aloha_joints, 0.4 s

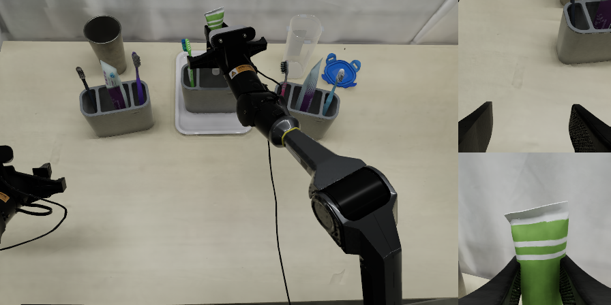R joints 28 128 -95 22 -22 -17, 578 2 242, 92 38 -13, 38 -93 -5, 27. L joints 7 57 -27 -5 20 6, 268 332 194, 71 8 -70, 11 -99 0, 57. Camera 0 -8 879, 43 -3 -90, 2 -100 5
[0.129, 0.999, -0.472, -0.090, 0.348, 0.097, 0.58, 0.490, 2.230, -1.658, 0.389, -0.378, -0.298, 0.27]

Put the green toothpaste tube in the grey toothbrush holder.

[0.129, 0.999, -0.472, -0.090, 0.348, 0.097, 0.58, 0.510, 2.316, -1.585, 0.367, -0.540, -0.248, 0.00]
